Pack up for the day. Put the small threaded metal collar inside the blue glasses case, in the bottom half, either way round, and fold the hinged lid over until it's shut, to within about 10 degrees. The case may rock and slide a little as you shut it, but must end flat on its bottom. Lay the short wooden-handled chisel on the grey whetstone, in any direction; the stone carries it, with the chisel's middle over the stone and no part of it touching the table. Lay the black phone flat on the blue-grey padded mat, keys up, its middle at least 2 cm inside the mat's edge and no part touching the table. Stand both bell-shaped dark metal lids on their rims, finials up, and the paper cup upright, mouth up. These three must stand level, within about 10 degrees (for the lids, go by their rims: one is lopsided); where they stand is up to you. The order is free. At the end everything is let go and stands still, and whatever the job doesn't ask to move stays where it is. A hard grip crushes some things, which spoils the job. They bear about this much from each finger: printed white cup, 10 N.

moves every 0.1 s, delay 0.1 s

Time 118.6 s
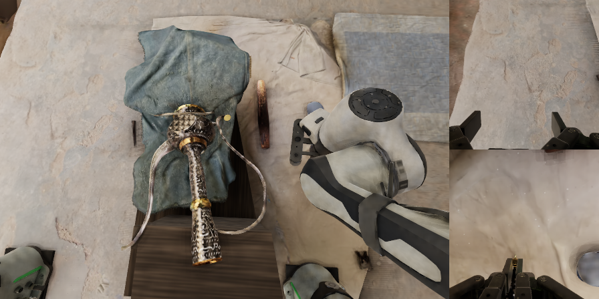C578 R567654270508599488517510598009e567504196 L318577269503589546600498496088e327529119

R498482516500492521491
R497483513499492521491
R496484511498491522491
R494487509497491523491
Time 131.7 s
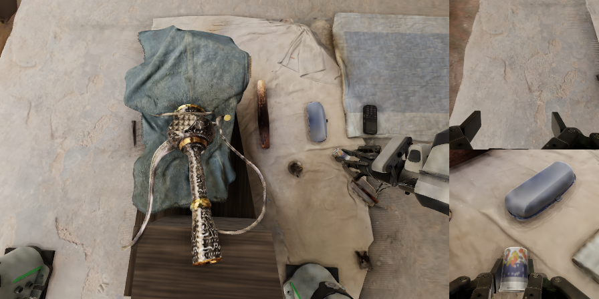C578 R598666278456578543568498573034e601514199 L318577269503589546600498496088e327529119

R498497490495497497500
R499491489491498494500
R500485488486498488500
R501479488482499483500
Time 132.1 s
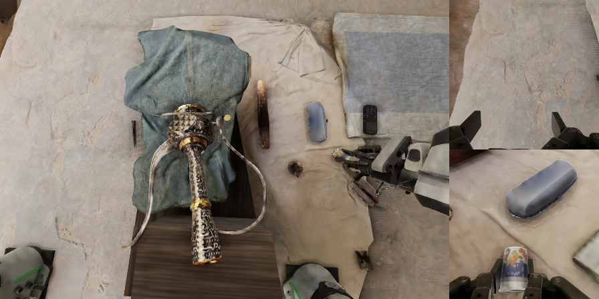C578 R598666278457581540567499574034e598513200 L318577269503589546600498496088e327529119

R500476487480499480500
R500476485480499478500
R501477483481500477500
R504479482482500478500
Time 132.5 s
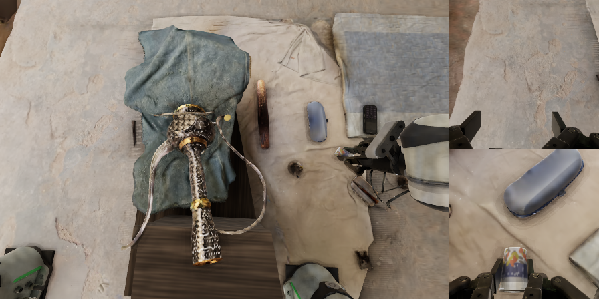C578 R598662278473594522566501575034e588509200 L318577269503589546600498496088e327529119

R505481482482501478500
R507482484483501479500
R506484485485501482500
R506484486487501484500
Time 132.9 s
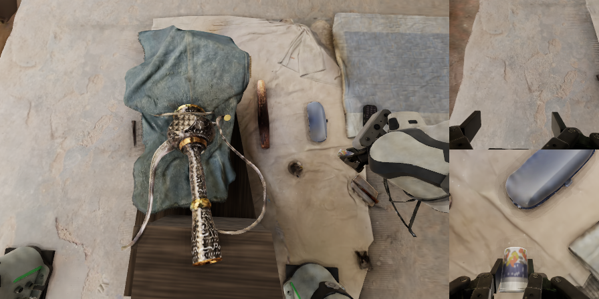C578 R598659276492600506566501576034e580507199 L318577269503589546600498496088e327529119

R507486490491501488500
R508488493494502492500
R508490494497501495500
R508491494497501495500
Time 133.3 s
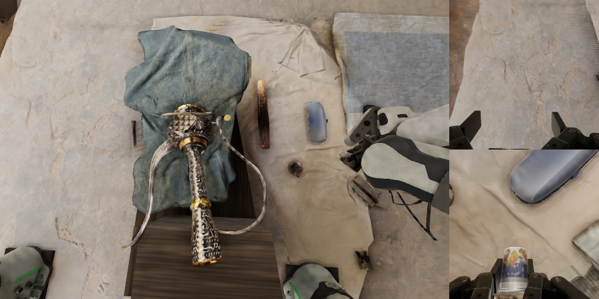C578 R598657275499600500566501575034e578506198 L318577269503589546600498496088e327529119

R508492494498501496500
R507492494498501496500
R505492495498501496500
R503493497499500497500
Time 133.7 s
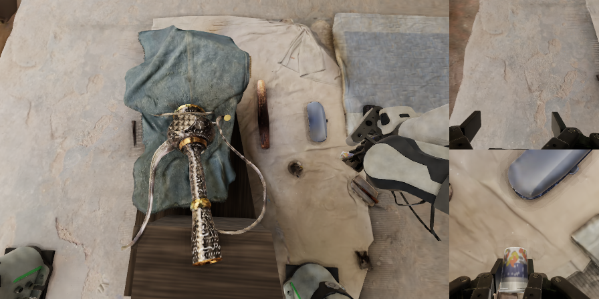C578 R600656274501600498567501575034e577506197 L318577269503589546600498496088e327529119

R500496498
hold
R500502498
R500503497
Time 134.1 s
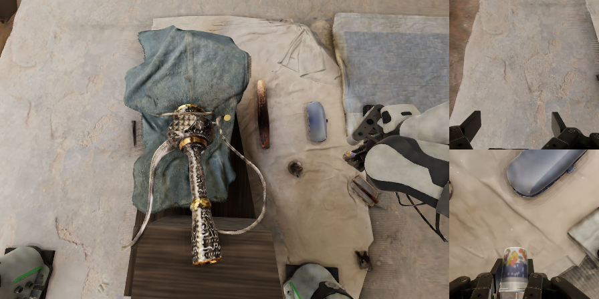C578 R600654274503600498566500575034e576505196 L318577269503589546600498496088e327529119

R500503497
R499503498
R499502499
hold
